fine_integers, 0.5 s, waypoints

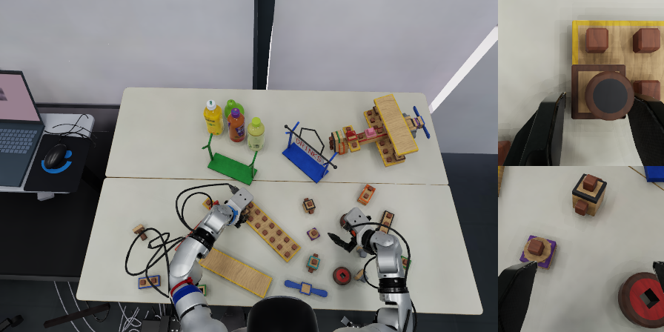R 326 -205 78, 54 53 -65, 70 -71 -1, 81. L 377 92 29, 35 -34 -87, -70 -72 0, 38. Camera 41 49 1048, 44 2 -90, 2 -100 -2
32564,-20533,7767,-24044,-9841,-10965,8135,37711,9241,2886,26556,-10735,6975,3781

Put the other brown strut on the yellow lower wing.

32574,-20525,7764,-24036,-9858,-10974,8137,36309,11188,8664,26889,-10211,7608,3700
